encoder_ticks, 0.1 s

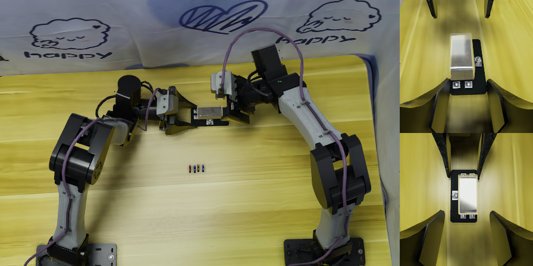R joints 19 113 80 -33 -49 -60, 368 -67 78, 0 80 -60, 100 0 0, 61. L joints -20 131 58 50 70 22, 362 11 17, -3 -99 -13, -100 3 0, 51. Camera -21 2 1338, 25 -1 -97, -2 -100 0
2267,3338,2956,1672,1491,1366,61,1820,3538,2712,2613,2848,2294,51

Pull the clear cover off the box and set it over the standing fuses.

2290,3355,2957,1727,1504,1411,62,1823,3534,2715,2600,2838,2304,10
